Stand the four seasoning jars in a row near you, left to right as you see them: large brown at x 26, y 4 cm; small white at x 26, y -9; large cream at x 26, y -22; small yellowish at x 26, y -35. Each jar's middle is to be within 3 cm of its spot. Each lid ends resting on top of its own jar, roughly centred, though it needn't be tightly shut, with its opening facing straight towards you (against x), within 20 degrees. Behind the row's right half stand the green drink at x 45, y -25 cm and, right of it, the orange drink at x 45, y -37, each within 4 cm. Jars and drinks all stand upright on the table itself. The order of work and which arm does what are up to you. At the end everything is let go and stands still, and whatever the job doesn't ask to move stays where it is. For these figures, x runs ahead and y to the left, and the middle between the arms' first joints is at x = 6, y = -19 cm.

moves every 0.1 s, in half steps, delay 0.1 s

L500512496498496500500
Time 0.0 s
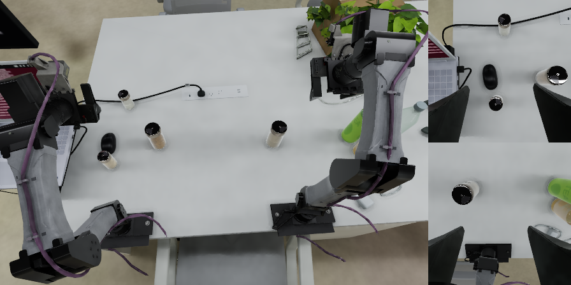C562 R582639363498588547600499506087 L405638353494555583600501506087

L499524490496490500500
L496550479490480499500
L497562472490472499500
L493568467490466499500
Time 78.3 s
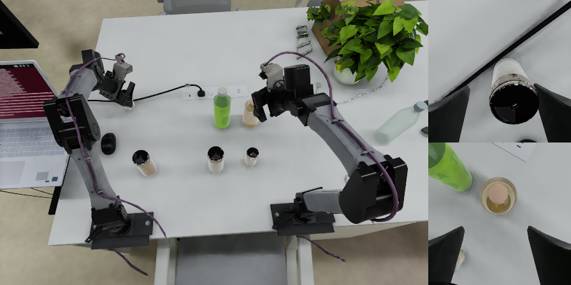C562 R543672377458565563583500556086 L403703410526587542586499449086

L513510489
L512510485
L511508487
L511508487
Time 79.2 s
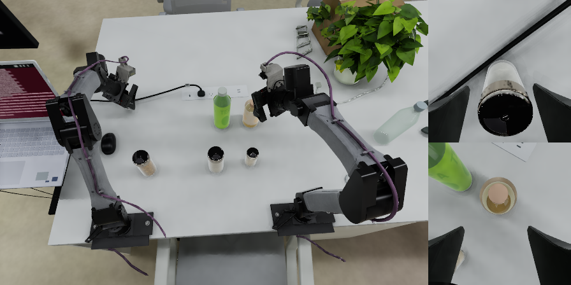C562 R543672377458565563583500556086 L405706408526588539586497450086

L498486502
L500484502
L500484502
L500486502
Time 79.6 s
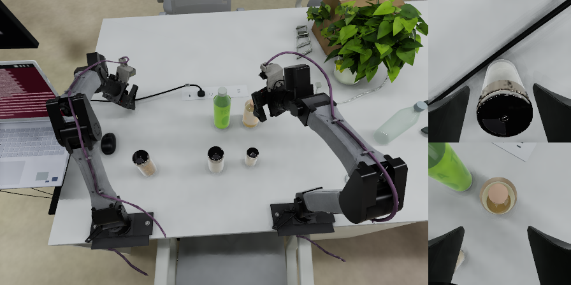C562 R543672377458565563583500556086 L405705408525588540587498450086

L500492502
hold
hold
hold
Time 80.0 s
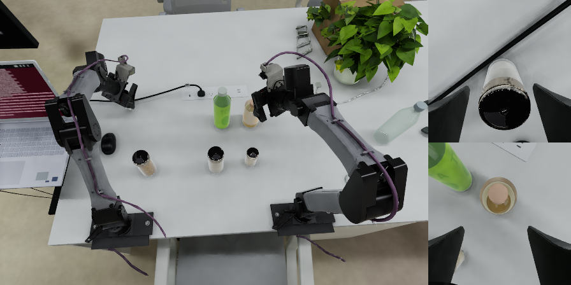C562 R543672377458565563583500556086 L404704408525588541587499450086

L500502500500502500460
L500502500500502500460
L500502500500502498460
L500500500500500498460
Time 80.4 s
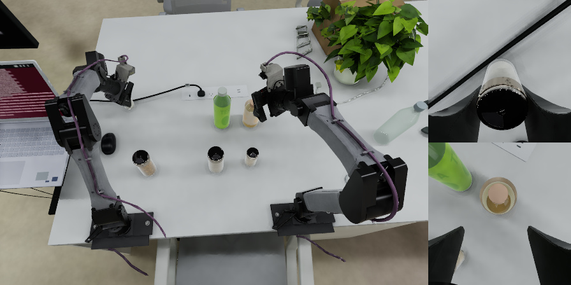C562 R543672377458565563583500556086 L404704408525588541587499450044

L500502500500500500460
L500502500500500500460
L500502500500500500460
L500492500
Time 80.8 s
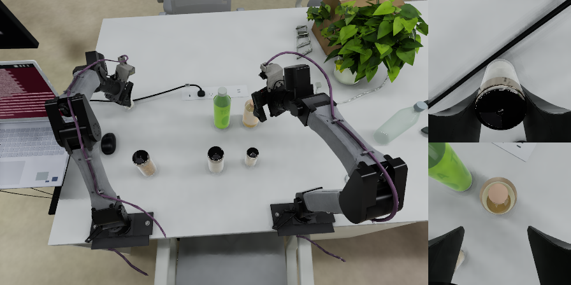C562 R543672377458565563583500556086 L405704408525588540587498450044

L500484500
L504468496500492500490
L509454495502486500490
L521442488504480500490
L536434480504474500490
L552440469504470500490
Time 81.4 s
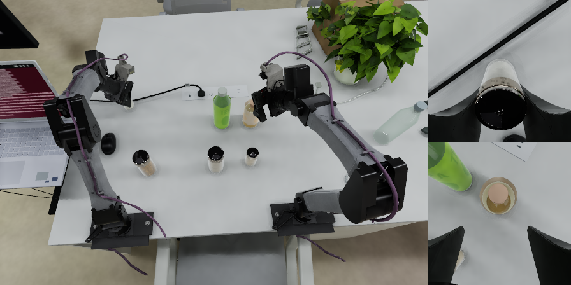C562 R543672377458565563583500556086 L406701406523589540589497455044

L560452464504466500490
L563470454502462500490
L561478452500458500490
L560484450500456502490
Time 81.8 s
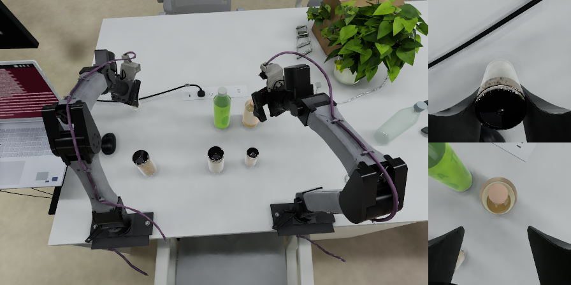C562 R543672377458565563583500556086 L417694399518588544594498466044

L557486452500454502490
L555486452502454502490
L553488451502454502490
L550488449504452502490
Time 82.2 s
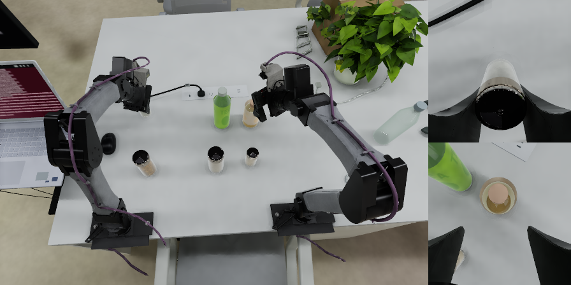C562 R543672377458565563583500556086 L430694390510589545598498482044

L548490451504452502490
L544488450504452502490
L544488448506450503490
L540490444506450505490
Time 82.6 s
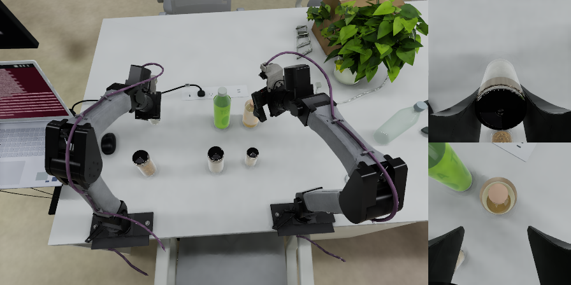C562 R543672377458565563583500556086 L442693379501589546600498501044

L538492442506450505490
L534492441506450505490
L530492441506450505490
L530492443508450505490
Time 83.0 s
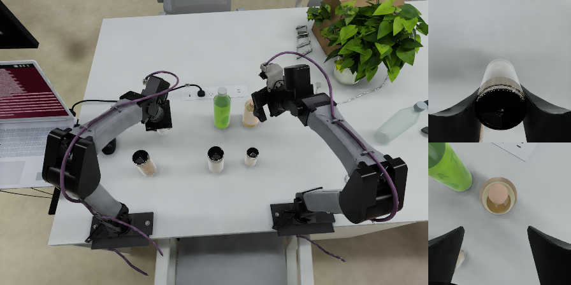C562 R543672377458565563583500556086 L450693368493590544599500516044

L530492443510450505490
L528492443510450505490
L526492442512450503490
L526494444514448503490
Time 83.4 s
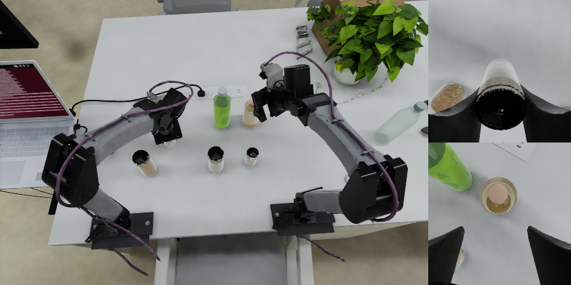C562 R543672377458565563583500556086 L459693353483590539593503536044

L528496445514450503490
L528502447516450504490
L529504453516452504490
L519504476516460504490
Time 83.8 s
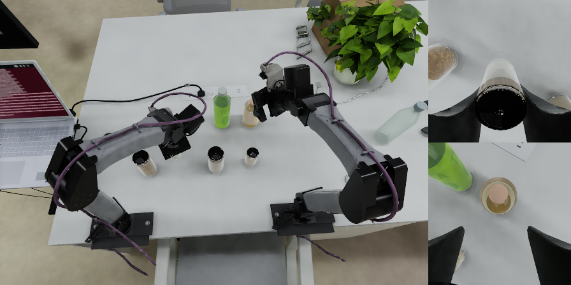C562 R543672377458565563583500556086 L464693342475590536586504550044

L516514486514464503490
L513522489513468505490
L511524487509474507490
L504530496509476509490
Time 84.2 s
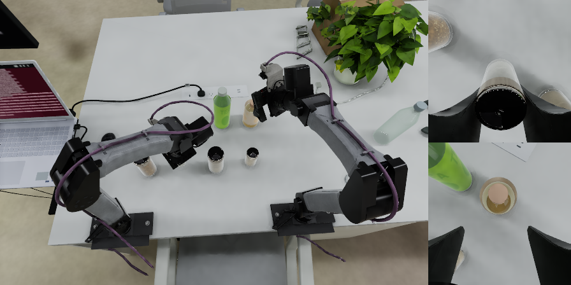C562 R543672377458565563583500556087 L468694335472590534578500563044

L494532503507480511490
L491534505507484511490
L489532505505488513490
L489530507505492513490
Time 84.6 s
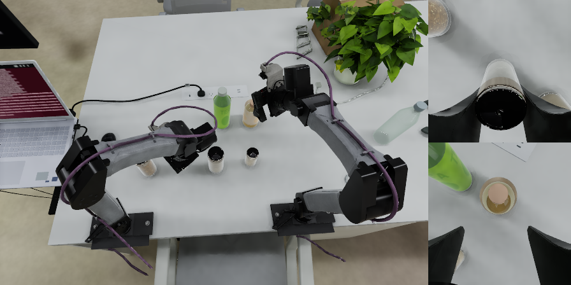C562 R543672377458565563583500556087 L470697334469590532572500570044

L489530509505494511490
L487526509505496511490
L487526507505498513490
L487526507505498513490
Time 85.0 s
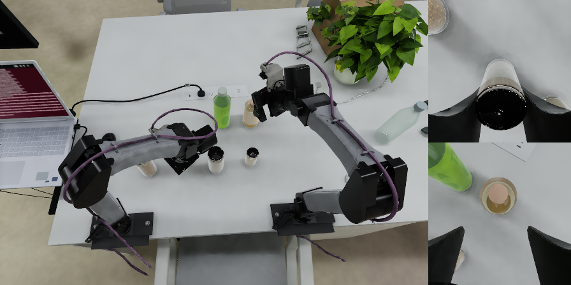C562 R543672377458565563583500556087 L470700334469589532570499571044

L487522507503498512490
L487518507503500512490
L487514509503500512490
L487514509503500512490
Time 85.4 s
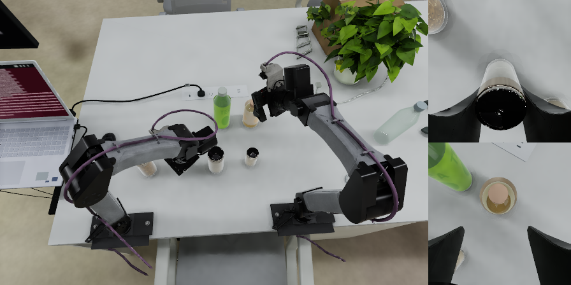C562 R543672377458565563583500556087 L470701334469589532570499572044

L487514509503500512490
L487514509503500512490
L489510507505500511490
L491504507505500509490
L495500506
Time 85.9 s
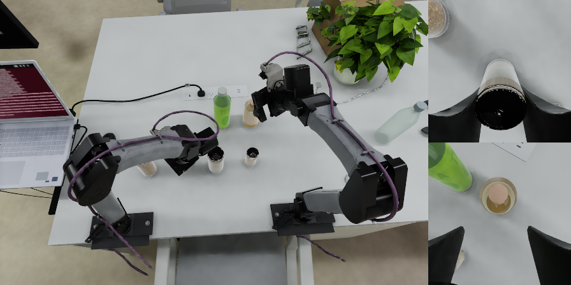C562 R543672377458565563583500556087 L468703334465588533570501572044

hold
hold
hold
hold
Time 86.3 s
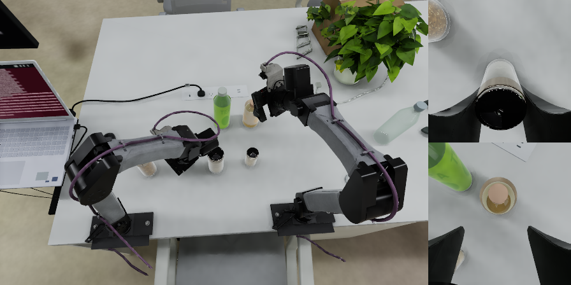C562 R543672377458565563583500556087 L468703335463587534570502572044

hold
hold
L502498500500500498521
L502500500498500498521
L502500500498500498519
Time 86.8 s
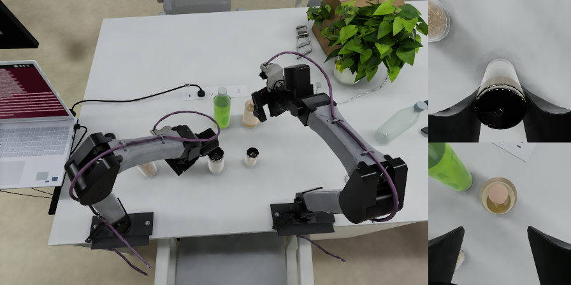C562 R543672377458565563583500556087 L468703335463587534570501572053

hold
hold
hold
hold
L504488496498500498523
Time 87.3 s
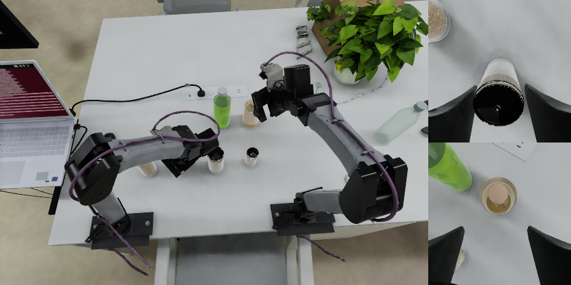C562 R543672377458565563583500556087 L468703335463587534570501572064

L507478495498500498523
L511450491500500498513
L517426490
L528392487505500494500
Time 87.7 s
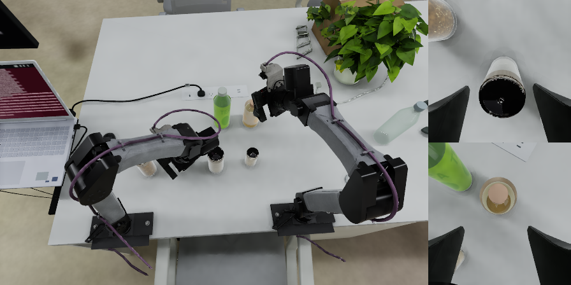C562 R543672377458565563583500556087 L468698333461586531570506571086

L534368487507498491500
L531400493507498487500
L522446500508496485500
L506482497503496492500
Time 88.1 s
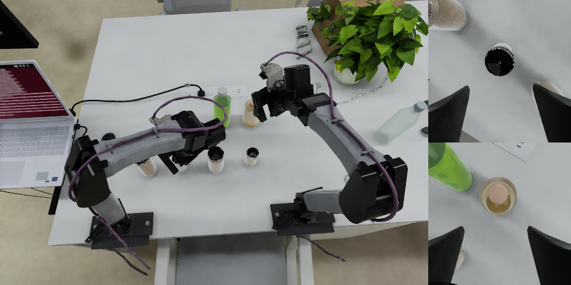C562 R543672377458565563583500556087 L472683332462586533571504571086

L503490494
L502490496
L502490496
L502490498
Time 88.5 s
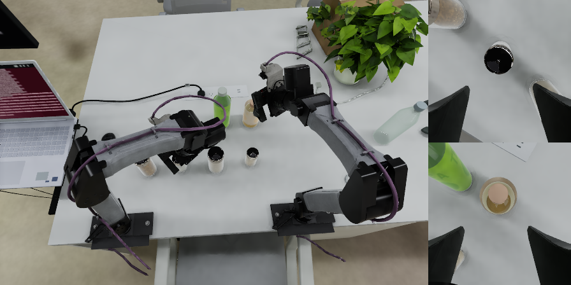C562 R543672377458565563583500556087 L472683332463587533570503572086

L502492498
L502492498
L500496498
L500498500
